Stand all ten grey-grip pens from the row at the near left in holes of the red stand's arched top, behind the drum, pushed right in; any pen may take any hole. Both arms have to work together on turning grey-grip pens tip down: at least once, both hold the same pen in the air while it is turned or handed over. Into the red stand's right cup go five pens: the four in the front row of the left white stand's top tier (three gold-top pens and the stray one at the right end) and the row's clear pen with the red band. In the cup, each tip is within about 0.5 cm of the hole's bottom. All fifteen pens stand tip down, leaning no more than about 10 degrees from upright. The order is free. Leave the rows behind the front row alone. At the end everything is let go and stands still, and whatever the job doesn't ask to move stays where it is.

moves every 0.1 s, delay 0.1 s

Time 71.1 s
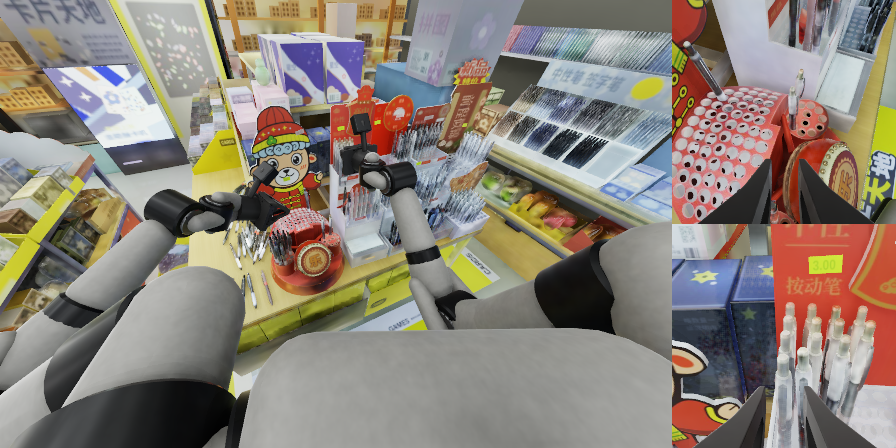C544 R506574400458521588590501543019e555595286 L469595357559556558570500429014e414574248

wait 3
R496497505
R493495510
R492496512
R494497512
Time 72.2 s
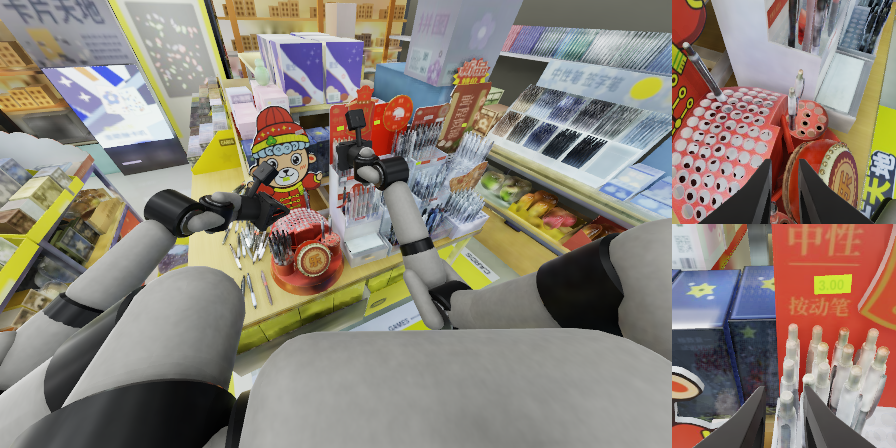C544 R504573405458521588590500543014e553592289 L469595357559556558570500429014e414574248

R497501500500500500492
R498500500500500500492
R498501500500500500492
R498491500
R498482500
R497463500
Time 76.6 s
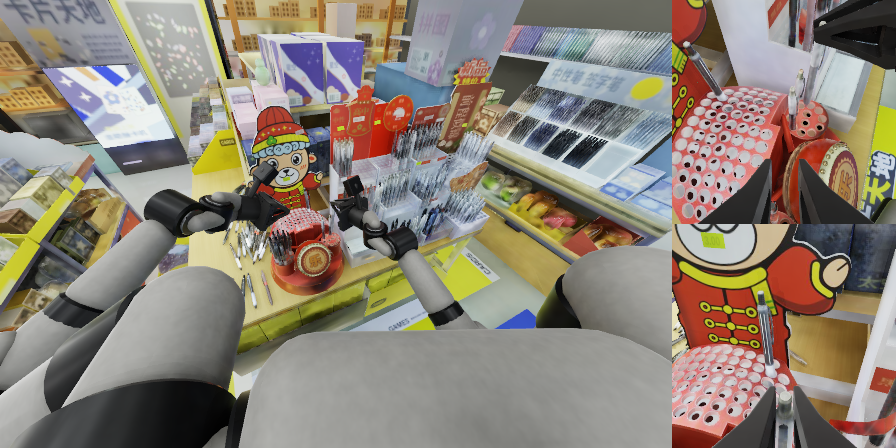C544 R498603377436519574576500565009e570605265 L469595357559556558570500429014e414574248

hold
hold
hold
R502502500
R503505500
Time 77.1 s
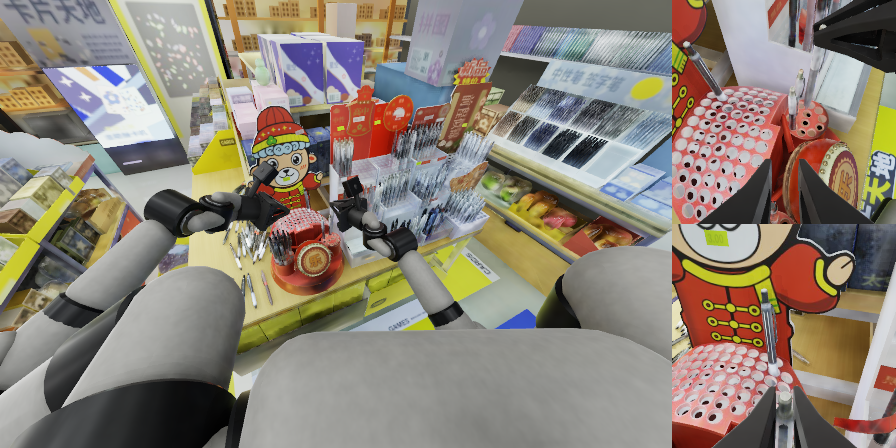C544 R498604376436520574576500565009e570605265 L469595357559556558570500429014e414574248

R503505500
R503506500
R504506501
R505506501
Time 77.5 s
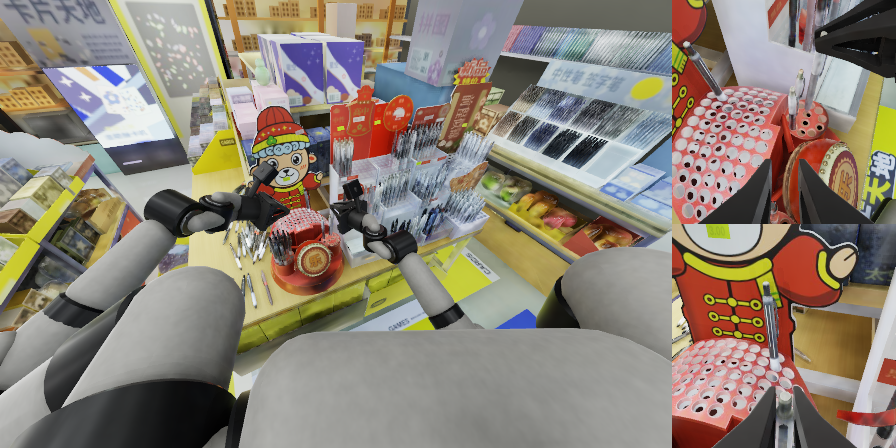C544 R498605376435519574575501566009e570605264 L469595357559556558570500429014e414574248

R505506502
R504506502
R503506502
R503506502
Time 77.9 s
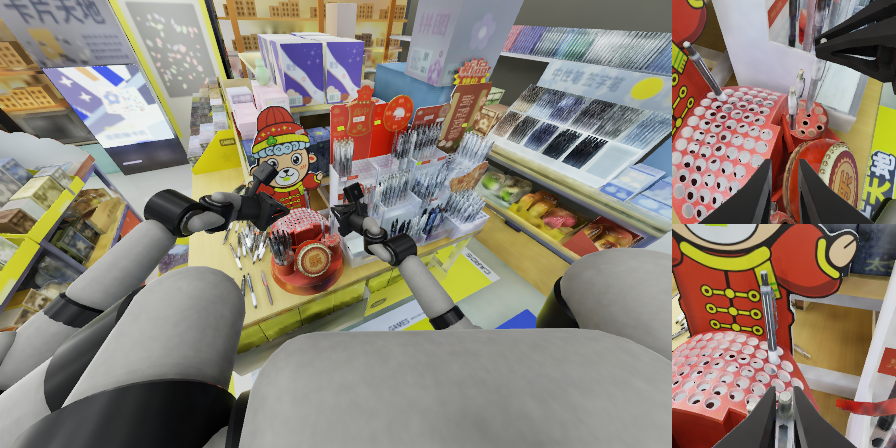C544 R498608376435519574575500566009e570605263 L469595357559556558570500429014e414574248

R503506501
R503506502
R502505502
R502506502
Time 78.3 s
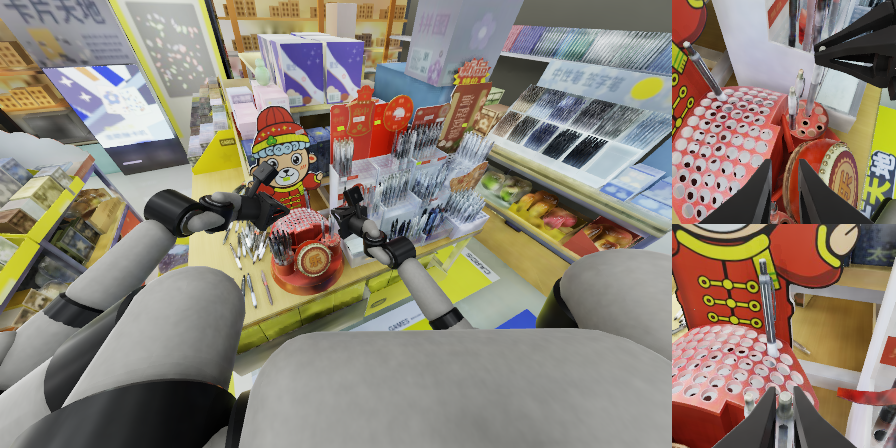C544 R499611376435520574575500566009e570605263 L469595357559556558570500429014e414574248

R502506501
R502506501
R502506501
R502507501
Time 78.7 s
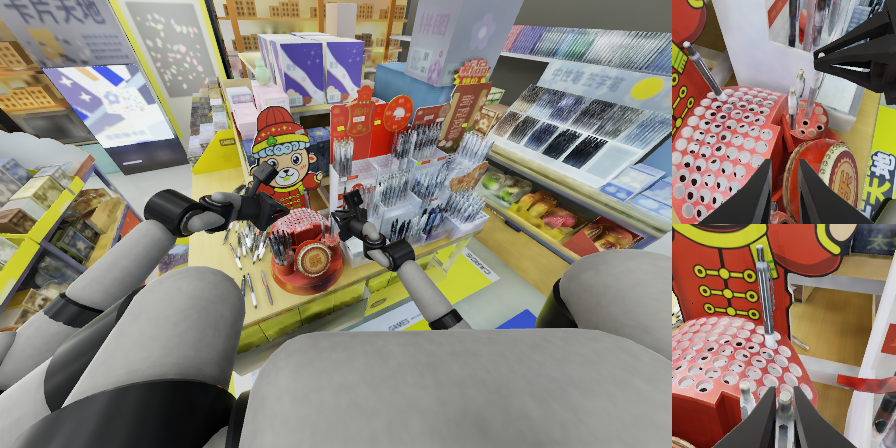C544 R499613376436520574575500566009e570605262 L469595357559556558570500429014e414574248

R502506501
R502506501
R502507501
R502507501
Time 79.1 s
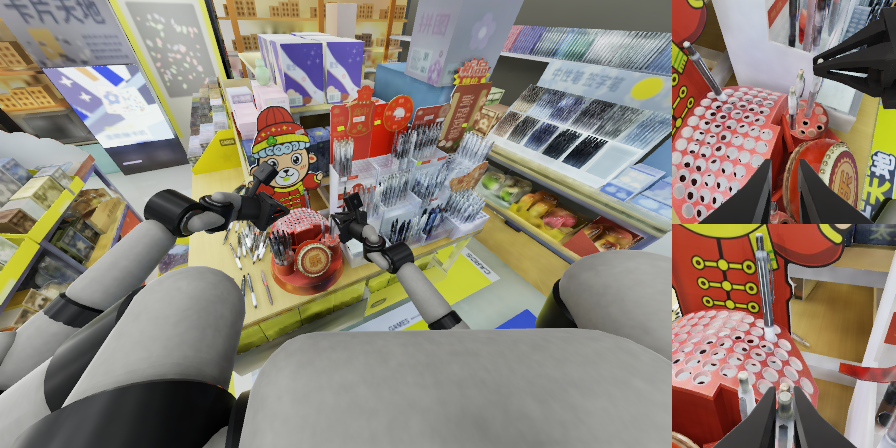C544 R499616376435520574575500566009e570605262 L469595357559556558570500429014e414574248

R502506502
R502506502
R502506501
R502505501
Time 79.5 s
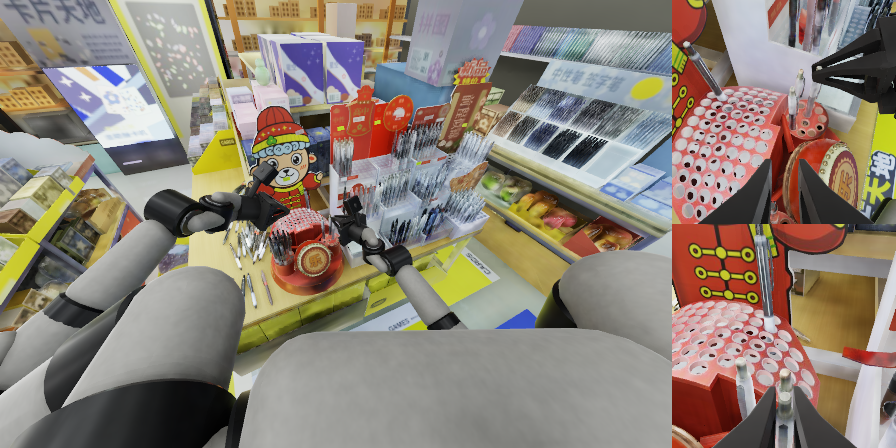C544 R499619376435520574575500566009e570606262 L469595357559556558570500429014e414574248

R502506502
R502506502
R502507501
R502509501
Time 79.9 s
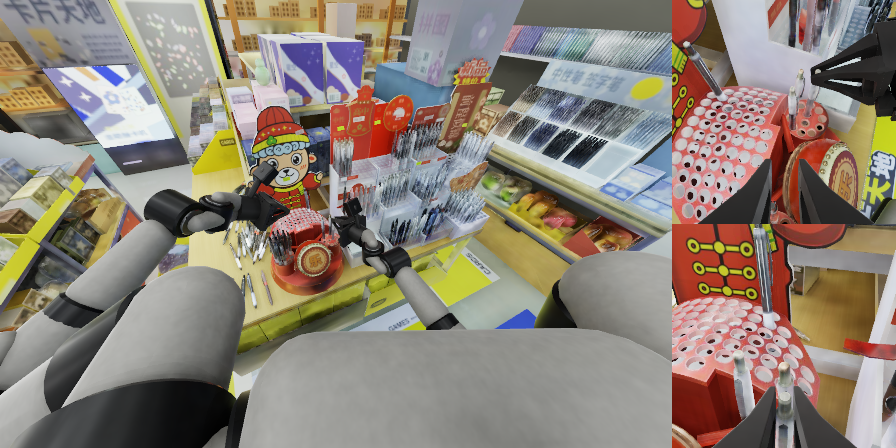C544 R499620376435519574575500566009e569606262 L469595357559556558570500429014e414574248

R502511500
R500500500500500500492
R500500500
hold
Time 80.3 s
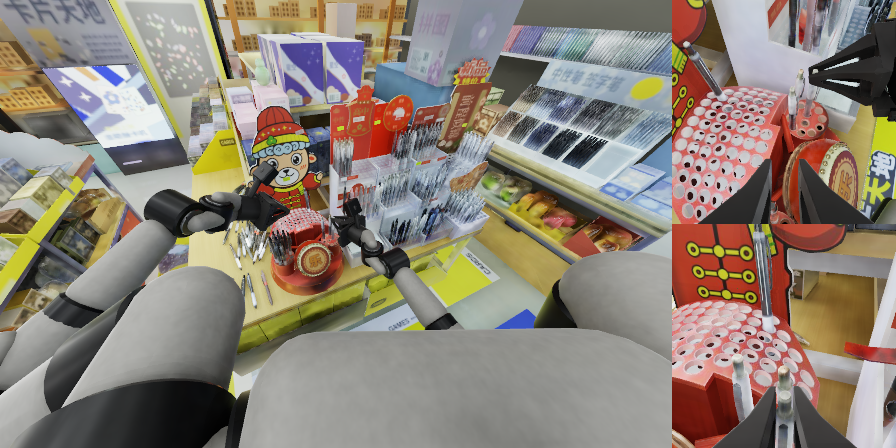C544 R498620376435517574575499566009e569606262 L469595357559556558570500429014e414574248

hold
R501501500499500500514
R501501500500500500512
R501501500500500500510
hold
R501498501
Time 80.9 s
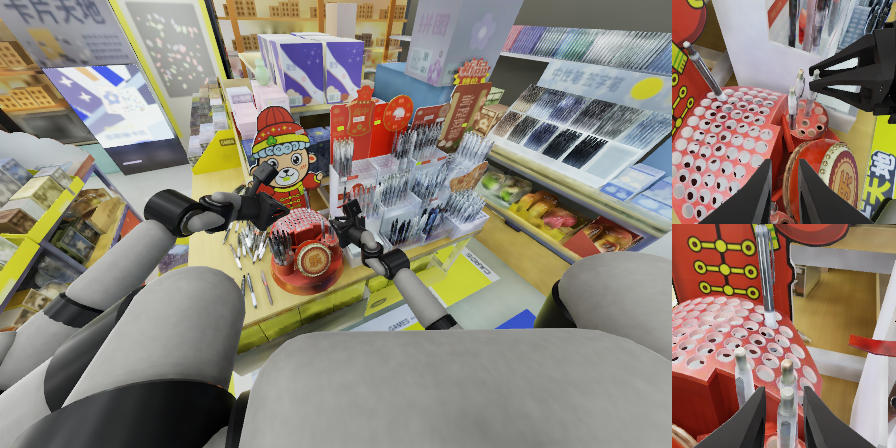C544 R498621376435518574575500566019e569606261 L469595357559556558570500429014e414574248

R501498501
R502488499
R504479497
R506463496500502500500
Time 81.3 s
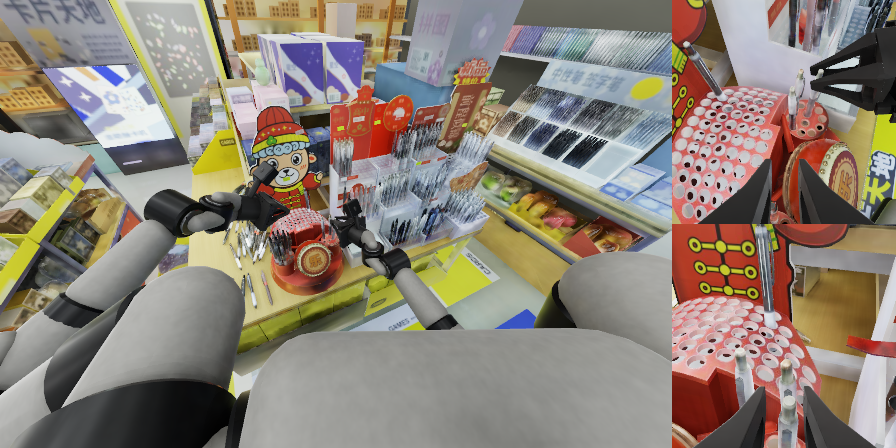C544 R499619375435518574575499566019e569606261 L469595357559556558570500429014e414574248

R507454496499503500500
R505445502499506500500
R503444507498509499500
R504443516499510500500
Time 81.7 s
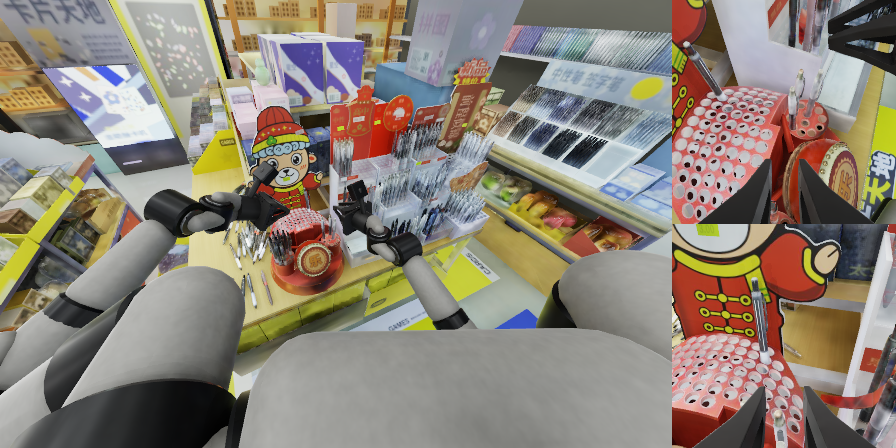C544 R502603375440521577579500562019e570605263 L469595357559556558570500429014e414574248

R503442520500509501500
R511451531500510501500
R518458540500510501500
R517470538500508500500
